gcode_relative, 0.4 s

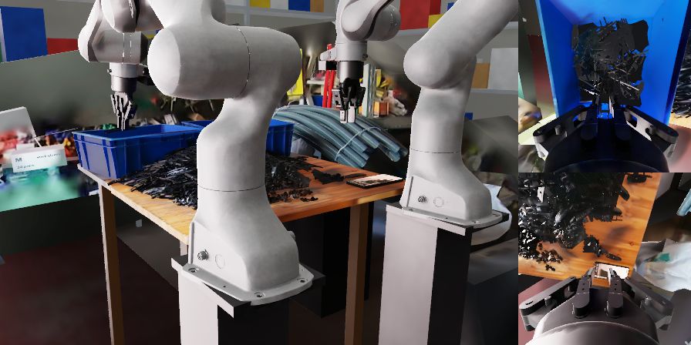R 322 -319 192, -1 1 -100, 16 -99 -1, 30. L 816 175 157, 20 2 -98, -97 -14 -21, 18. Camera -635 662 337, 80 -56 -23, -57 -82 0

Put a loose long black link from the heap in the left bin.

T1 G91 G1 X0.0 Y0.0 Z0.0 A0.0 B0.0 C0.0 S29.8
T2 G91 G1 X8.9 Y2.6 Z-69.8 A0.0 B0.0 C0.0 S0.0
